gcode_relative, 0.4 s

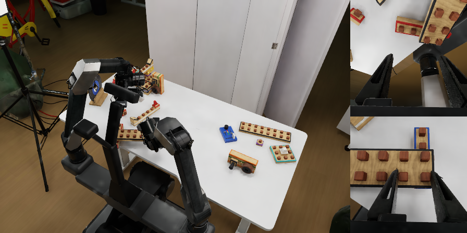R 241 14 74, 67 39 -63, 50 -87 -1, 45. L 219 207 165, -12 12 -99, -76 -65 1, 71. Camera -457 -517 1042, 61 38 -69, 53 -85 0

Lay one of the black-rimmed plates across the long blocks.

T1 G91 G1 X-1.6 Y-1.1 Z-1.8 A-0.1 B0.1 C-0.1 S0.0
T2 G91 G1 X0.0 Y0.0 Z0.0 A0.0 B0.0 C0.0 S71.8
